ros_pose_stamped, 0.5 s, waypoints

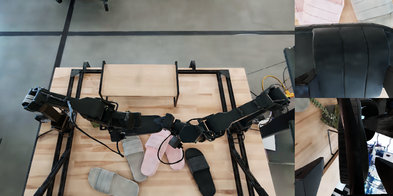R -48 -36 257, 38 82 -43, 2 46 89, 59. L -45 102 229, 15 -37 -92, 3 93 -37, 57. Camera -303 15 1047, 43 0 -90, 0 -100 0
right_pose: {position: {x: -0.0485, y: -0.0365, z: 0.2568}, orientation: {x: 0.108, y: 0.840, z: 0.507, w: 0.159}}
right_gripper: {position: 0.0593}
left_pose: {position: {x: -0.0452, y: 0.1019, z: 0.2287}, orientation: {x: -0.001, y: 0.979, z: -0.190, w: 0.075}}
left_gripper: {position: 0.0570}

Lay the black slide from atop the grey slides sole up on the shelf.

right_pose: {position: {x: -0.0470, y: -0.0324, z: 0.2531}, orientation: {x: 0.108, y: 0.841, z: 0.505, w: 0.162}}
right_gripper: {position: 0.0000}
left_pose: {position: {x: -0.0449, y: 0.1020, z: 0.2293}, orientation: {x: -0.003, y: 0.979, z: -0.191, w: 0.074}}
left_gripper: {position: 0.0355}
